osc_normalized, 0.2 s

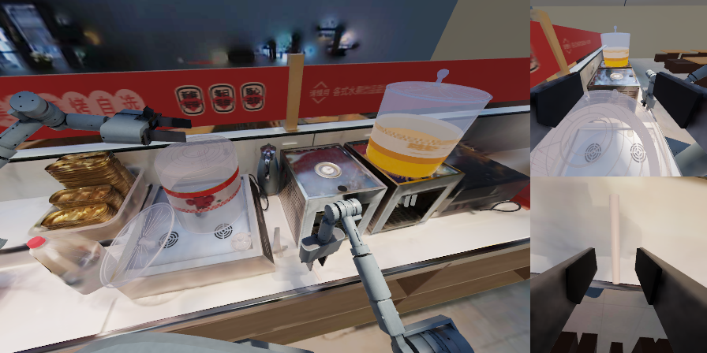R 445 -129 42, 0 0 -100, 47 -88 0, 47. L 541 327 536, 31 -93 -17, -95 -32 -1, 88. Base. Head 9 38. Camera 70 9 756, 78 12 -61, 15 -99 -1

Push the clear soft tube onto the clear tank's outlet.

[-0.002, 0.001, -0.012, 0.000, 0.000, 0.000, 0.11, 0.000, 0.000, 0.000, 0.000, 0.000, 0.000, -0.99, 0.000, 0.000, 0.000, 0.000, 0.000]
